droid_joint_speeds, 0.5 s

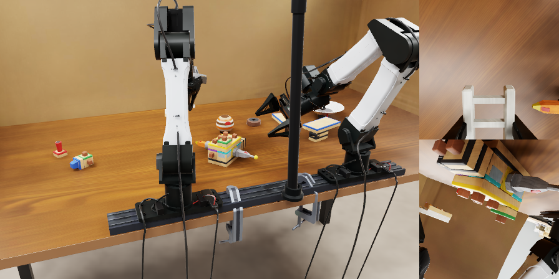R joints 7 67 22 -9 -59 107, 204 -74 116, 17 89 -42, -94 2 -34, 95. L joints -16 116 102 -70 2 31, 392 120 132, 10 -8 -99, -75 -66 -2, 31. Camera -722 420 517, 87 -30 -40, -33 -95 -1

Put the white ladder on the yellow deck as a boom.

[0.00, 0.00, 0.00, 0.00, 0.00, 0.00, 0.00, -0.13, -0.10, -0.11, -0.01, 0.09, 0.55, 1.00]
